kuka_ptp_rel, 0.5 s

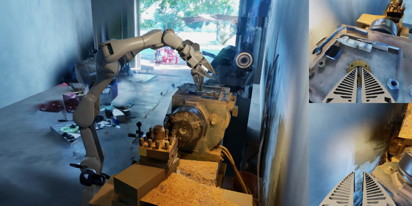R joints 123 -68 -152 -110 -145 24 -48, 647 -311 522, 74 19 -65, -67 7 -74, 23. L joints -70 49 124 -78 -68 19 -62, 623 111 317, 12 -64 -76, -98 -18 -1, 10. Base. Camera 449 -1865 905, -8 94 -34, 100 8 0

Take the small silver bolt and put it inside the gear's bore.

R: GRIP(24.1)
L: PTP_REL {A1 -4.99, A2 -3.55, A3 0.37, A4 3.88, A5 1.93, A6 4.79, A7 -7.09}
L: GRIP(21.2)
